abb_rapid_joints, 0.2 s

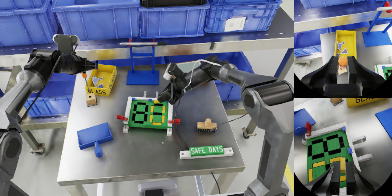R joints 11 111 -78 53 55 -83, 395 -67 71, 14 69 -71, 92 -36 -18, 9. L joints -11 90 -79 1 36 -1, 455 209 198, 71 -14 -69, -19 -98 1, 16. Camera -196 19 736, 67 -4 -75, -7 -100 -2
T_ROB_R: MoveAbsJ [11.5,111.0,-78.0,53.3,54.6,-82.9], vmax, fine, tool0;
T_ROB_R: g_MoveTo 8.7;
T_ROB_L: MoveAbsJ [-11.4,90.4,-78.7,0.7,35.9,-0.8], vmax, fine, tool0;
T_ROB_L: g_MoveTo 16.4;

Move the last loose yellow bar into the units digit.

T_ROB_R: MoveAbsJ [11.0,111.6,-77.9,53.2,55.1,-83.9], vmax, fine, tool0;
T_ROB_R: g_MoveTo 0.0;
T_ROB_L: MoveAbsJ [-10.8,89.6,-77.4,1.2,32.5,-0.8], vmax, fine, tool0;
T_ROB_L: g_MoveTo 0.0;
